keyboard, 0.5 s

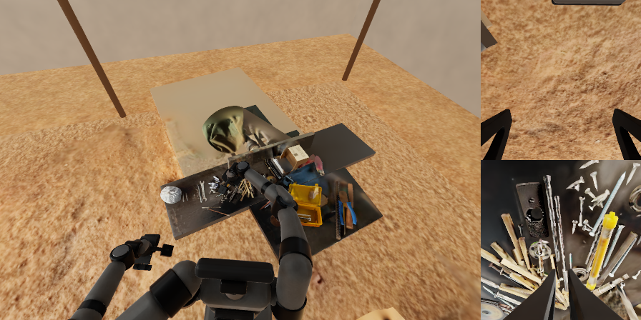R -33 1023 662, 5 99 9, -86 0 52, 11. L -370 962 264, 0 100 1, -6 1 -100, 89. Camera 1102, 0 77 64, 100 -1 0

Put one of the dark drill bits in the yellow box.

R> a9 f23 w6 q2 x1
